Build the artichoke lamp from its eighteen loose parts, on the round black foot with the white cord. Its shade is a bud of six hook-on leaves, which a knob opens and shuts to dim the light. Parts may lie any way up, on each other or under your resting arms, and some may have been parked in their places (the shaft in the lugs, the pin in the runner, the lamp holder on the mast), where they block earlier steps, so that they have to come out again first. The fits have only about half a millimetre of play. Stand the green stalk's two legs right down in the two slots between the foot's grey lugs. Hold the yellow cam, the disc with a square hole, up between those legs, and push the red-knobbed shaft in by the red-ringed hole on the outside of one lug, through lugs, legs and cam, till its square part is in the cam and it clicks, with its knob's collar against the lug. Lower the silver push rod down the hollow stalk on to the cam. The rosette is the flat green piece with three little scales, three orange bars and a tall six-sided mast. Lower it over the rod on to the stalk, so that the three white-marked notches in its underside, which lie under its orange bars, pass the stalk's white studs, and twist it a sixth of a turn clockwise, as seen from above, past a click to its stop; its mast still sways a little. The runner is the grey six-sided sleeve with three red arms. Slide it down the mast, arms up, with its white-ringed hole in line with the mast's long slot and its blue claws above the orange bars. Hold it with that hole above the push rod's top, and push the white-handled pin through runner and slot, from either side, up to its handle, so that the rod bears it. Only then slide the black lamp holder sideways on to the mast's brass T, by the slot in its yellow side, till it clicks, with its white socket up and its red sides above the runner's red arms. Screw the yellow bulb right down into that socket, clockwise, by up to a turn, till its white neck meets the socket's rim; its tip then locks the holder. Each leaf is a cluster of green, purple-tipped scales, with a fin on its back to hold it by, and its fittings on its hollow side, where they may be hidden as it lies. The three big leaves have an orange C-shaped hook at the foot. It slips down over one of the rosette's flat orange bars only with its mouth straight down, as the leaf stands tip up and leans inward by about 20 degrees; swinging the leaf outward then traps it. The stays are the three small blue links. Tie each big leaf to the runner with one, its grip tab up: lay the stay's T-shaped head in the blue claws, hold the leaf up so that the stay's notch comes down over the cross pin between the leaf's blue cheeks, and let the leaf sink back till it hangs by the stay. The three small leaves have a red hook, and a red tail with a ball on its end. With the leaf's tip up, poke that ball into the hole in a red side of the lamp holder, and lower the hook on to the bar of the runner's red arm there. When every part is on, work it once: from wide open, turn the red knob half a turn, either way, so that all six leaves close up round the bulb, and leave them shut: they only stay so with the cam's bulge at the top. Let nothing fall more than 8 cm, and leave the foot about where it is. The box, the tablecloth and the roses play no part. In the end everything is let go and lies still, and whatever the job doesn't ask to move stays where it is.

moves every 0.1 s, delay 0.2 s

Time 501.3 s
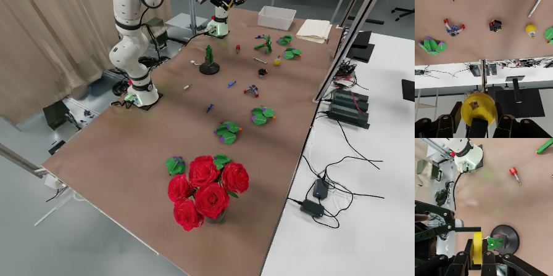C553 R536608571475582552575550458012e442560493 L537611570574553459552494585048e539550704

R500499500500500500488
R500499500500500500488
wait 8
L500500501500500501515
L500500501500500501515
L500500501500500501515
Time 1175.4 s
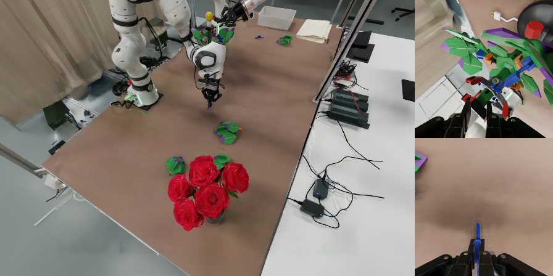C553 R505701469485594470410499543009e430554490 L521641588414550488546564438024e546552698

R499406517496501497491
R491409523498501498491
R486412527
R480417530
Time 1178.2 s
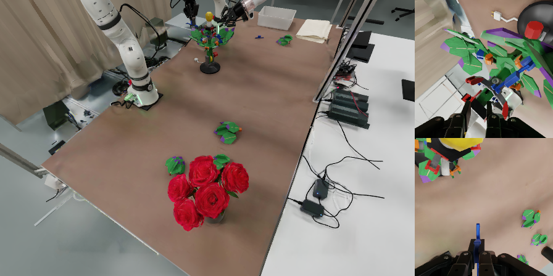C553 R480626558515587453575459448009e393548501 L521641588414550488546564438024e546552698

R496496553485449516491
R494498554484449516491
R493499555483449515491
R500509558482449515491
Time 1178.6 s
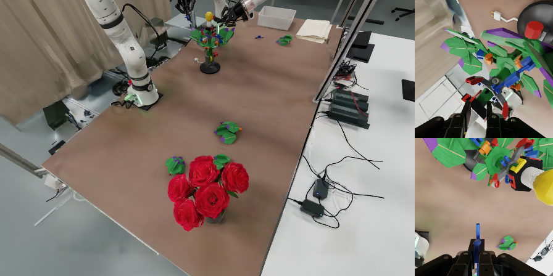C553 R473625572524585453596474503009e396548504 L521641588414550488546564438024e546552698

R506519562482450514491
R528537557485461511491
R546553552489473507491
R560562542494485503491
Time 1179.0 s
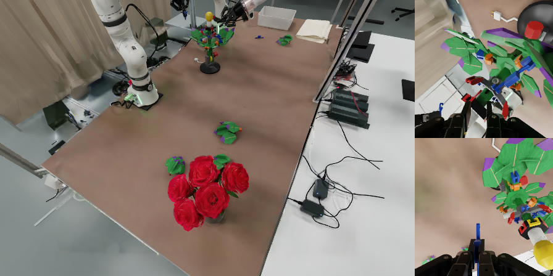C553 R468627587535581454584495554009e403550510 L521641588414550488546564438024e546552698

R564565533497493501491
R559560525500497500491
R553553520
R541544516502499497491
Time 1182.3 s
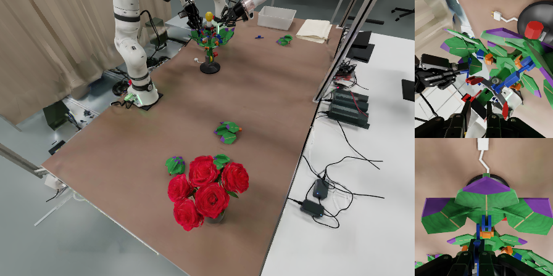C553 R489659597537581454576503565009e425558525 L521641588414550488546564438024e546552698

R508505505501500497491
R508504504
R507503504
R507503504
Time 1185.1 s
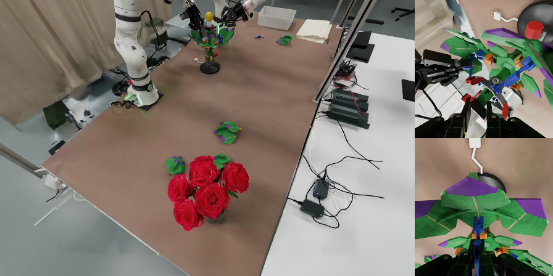C553 R492661597539580454576501565009e426559526 L521641588414550488546564438024e546552698

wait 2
R500501499
hold
R500502498
R501502497
R501502497
R502503496
R502503496
R502503496
R501503496
R500502496
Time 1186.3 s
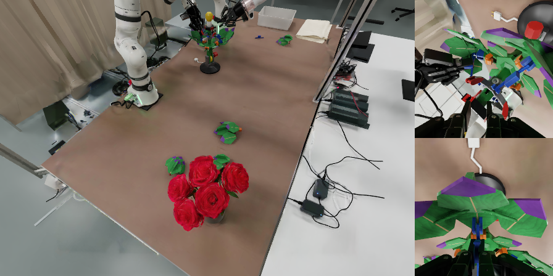C553 R492662597538580454576500565009e427559526 L521641588414550488546564438024e546552698

R500501496
R500501496
R500501496
R500501496
R500501496
R500501496
R500501496
R499501496
R499500496
R499500496
R499500496
R499500496
R499500496
R498499498
R497497500
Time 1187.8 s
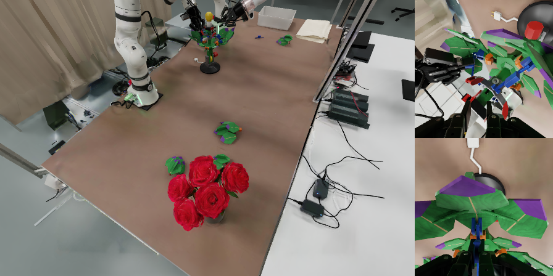C553 R493662597538580454576500565009e427559526 L521641588414550488546564438024e546552698

R497497500
R497497500
R497497500
R497497500
R497497500
R498497500
R498497500
R498497500
R498497500
R499497500
R499497500
R499497500
R499497500
R499497500
R499497501
R498497500
R498498500500499499491
R498498500
R499497501
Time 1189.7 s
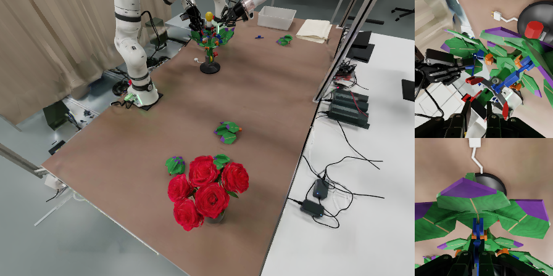C553 R492662597539580454576501565009e426559526 L521641588414550488546564438024e546552698

R500497502
R501497502
R502497503
R502497503
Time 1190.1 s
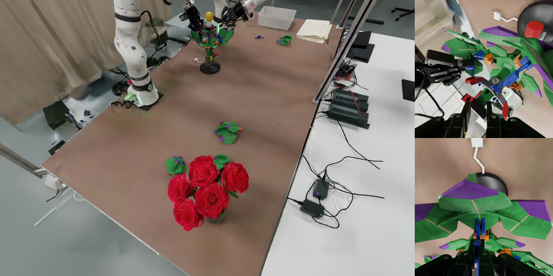C553 R491662596539580454576501565009e426559525 L521641588414550488546564438024e546552698

R502497503
R502497503
R502497503
R502497503
R502498503
R502498503
R501499503
R501500503
R501501503
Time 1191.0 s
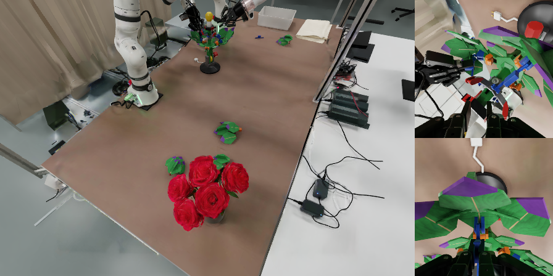C553 R491661597540580454576500566009e426558525 L521641588414550488546564438024e546552698

R501501503
R501501503
R501501502
R501501502
R500501502
R500501502
R500501502
R500501502
R500501502
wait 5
R501501500
hold
R501502499
R502502499499499500491
R502502498
R502503498
R501503497
R501504496
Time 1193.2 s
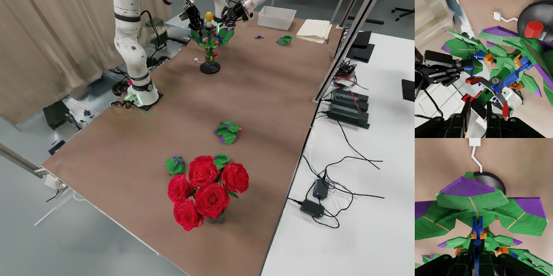C553 R492661597540579454575500566009e426558525 L521641588414550488546564438024e546552698

R502504497
R502503497
R502503497
R502503498
R502503498
R502503498
R502503498
R502503498
R502503498
R502502498
R502501498
R501501499
hold
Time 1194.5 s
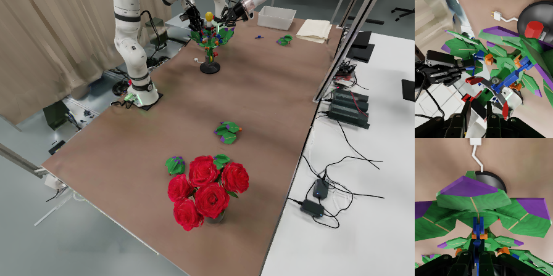C553 R492662596540579454575500566009e426558525 L521641588414550488546564438024e546552698

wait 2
R501501499
R502501499
R503502498500499501491
R503503497
R503503497
R503503496
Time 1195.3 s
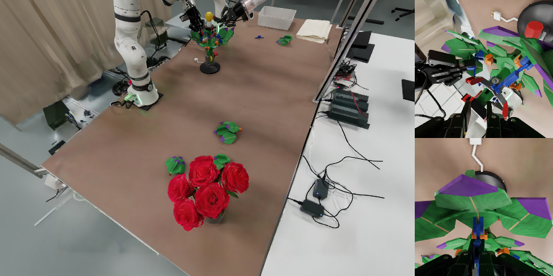C553 R493663596540579454575500566009e426558525 L521641588414550488546564438024e546552698

R502502497
R501501498
hold
hold
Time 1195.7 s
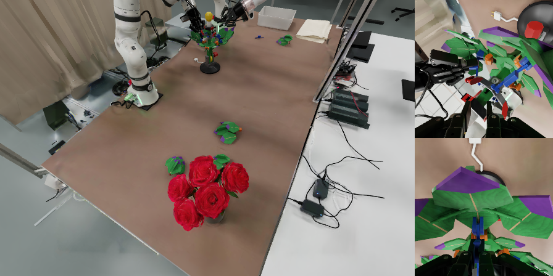C553 R493663595540580455575500566009e426558525 L521641588414550488546564438024e546552698

hold
hold
hold
hold
hold
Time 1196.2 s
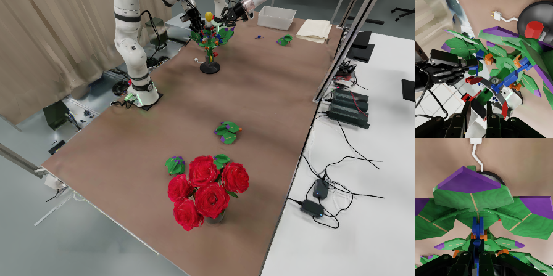C553 R493664595540580455574501567009e426558525 L521641588414550488546564438024e546552698

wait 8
R501498499
R501495498
R501495498
R501494499
R501492498
R502489498
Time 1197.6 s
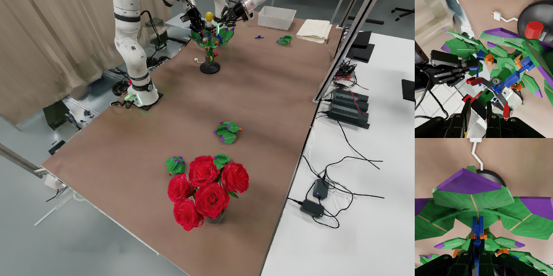C553 R494663595540579455574501567009e426558524 L521641588414550488546564438024e546552698

R503487496501500501491
R503486496502500503491
R502487496502501503491
R500489497502501502491
R499490497
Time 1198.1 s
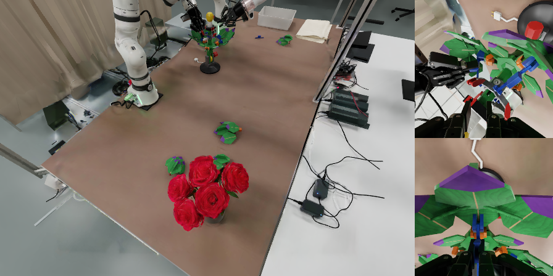C553 R495662594540581456574501568009e425558523 L521641588414550488546564438024e546552698

R498491498
R498491498
R498491498
R498491499
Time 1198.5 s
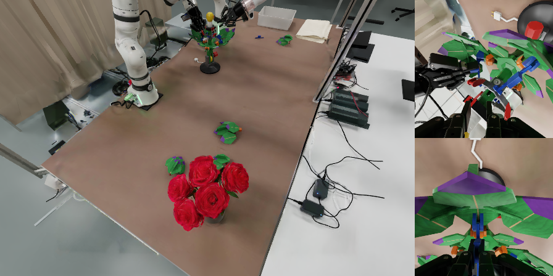C553 R495662594540581457573500568009e425557523 L521641588414550488546564438024e546552698

R498491499
R498491499
R497492499
R497492499
R498493499
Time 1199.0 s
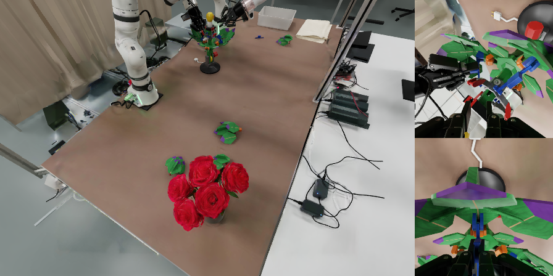C553 R495661594539581457574500568009e425557523 L521641588414550488546564438024e546552698

R498493499
R498493500
R498493500
R498493500
R498493500
R498493500
R498494500
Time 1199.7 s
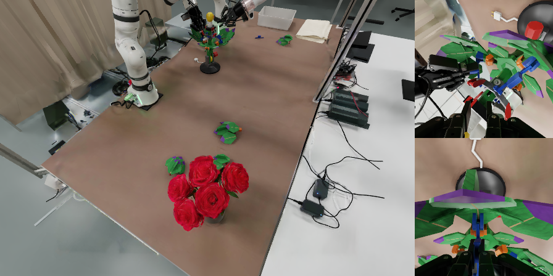C553 R495661594539581457574500568009e424557522 L521641588414550488546564438024e546552698

R498495500
R498497500
R498498501
R498500503
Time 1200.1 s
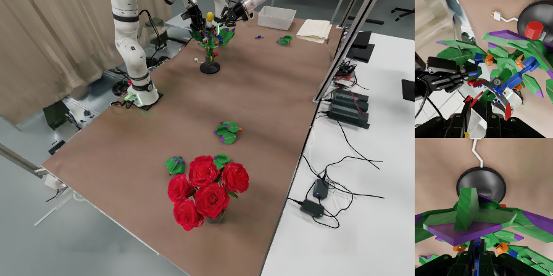C553 R495659593539581456574501567009e424556522 L521641588414550488546564438024e546552698

R498502504
R497503505
R497503505
R497503505
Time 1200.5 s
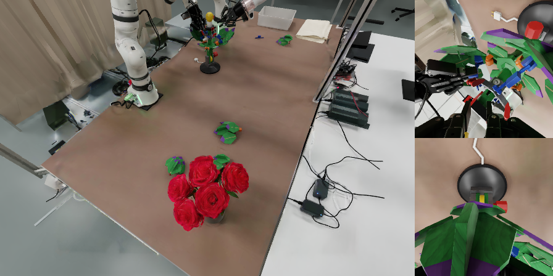C553 R495659592539581456574501567009e424556522 L521641588414550488546564438024e546552698

R499501504499500499491
R500500502497500497491
R500500502497500497491
R501500503497500497491
R502501505498499497491
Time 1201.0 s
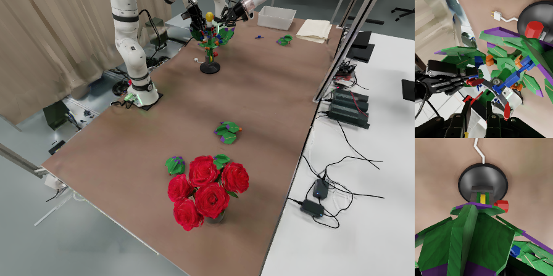C553 R495659591539580454575502567009e423556522 L521641588414550488546564438024e546552698

R503501506499499497491
R503501507499499497491
R503501507499499497491
R504501507499499497491
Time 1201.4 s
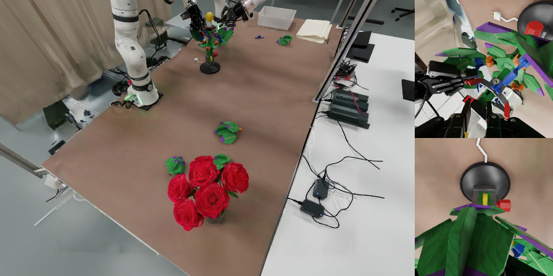C553 R494658591539580454575502567009e423556522 L521641588414550488546564438024e546552698

R504501507499499497491
R504501507499499497491
R504501507499499497491
R504501507499499497491
R504501507499499497491
R503502506
R503502506
R503502505
